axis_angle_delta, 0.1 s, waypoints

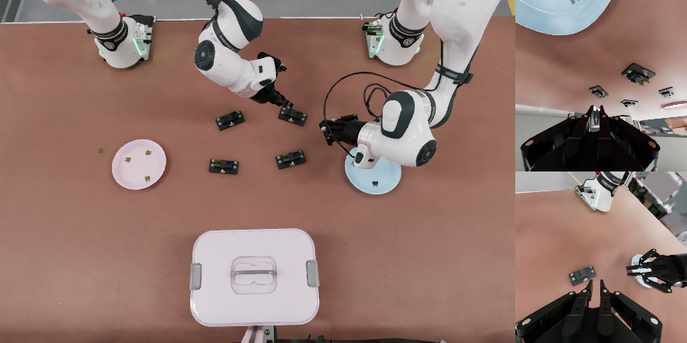R 314 95 146, -12 60 -79, 68 63 38, 18. L 373 218 116, -56 -52 -64, 67 -74 2, 16. Camera 869 28 1034, -35 -3 -94, -1 100 -2

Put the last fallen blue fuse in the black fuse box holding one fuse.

right position: 0.1 0.0 -0.1; rotation: 0.71 0.20 -0.67 0.1; gripper: 1.8
left position: -1.3 -3.7 0.0; rotation: -0.36 0.93 0.12 5.3; gripper: 0.0
